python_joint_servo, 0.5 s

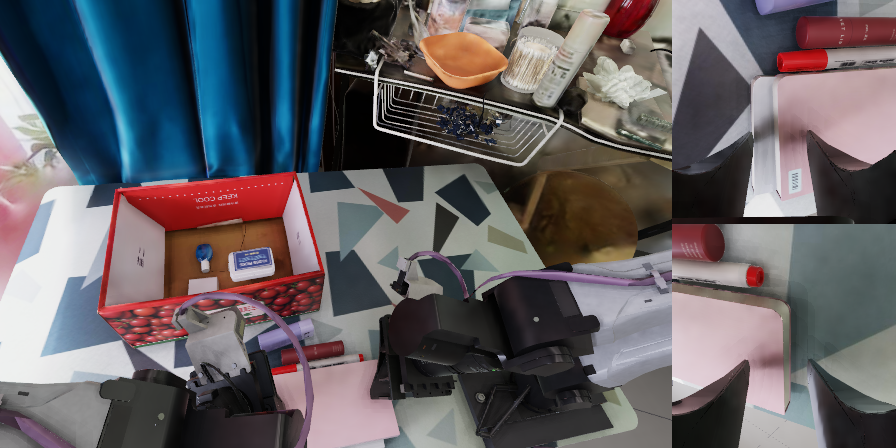R joints 80 62 24 -29 10 81, 34 -92 34, 24 36 -90, -1 -93 -37, 43. L joints -98 70 27 -31 -34 -99, 33 80 35, 52 -31 -79, -1 -93 36, 40. Camera -82 58 569, 60 -19 -78, -18 -98 10
right.servo_j([1.398, 1.075, 0.423, -0.506, 0.182, 1.419])
right.gripper.move(0.043)
left.servo_j([-1.715, 1.225, 0.480, -0.539, -0.593, -1.723])
left.gripper.move(0.040)

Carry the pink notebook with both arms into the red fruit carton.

right.servo_j([1.409, 1.132, 0.450, -0.495, 0.185, 1.430])
right.gripper.move(0.042)
left.servo_j([-1.709, 1.279, 0.516, -0.527, -0.589, -1.718])
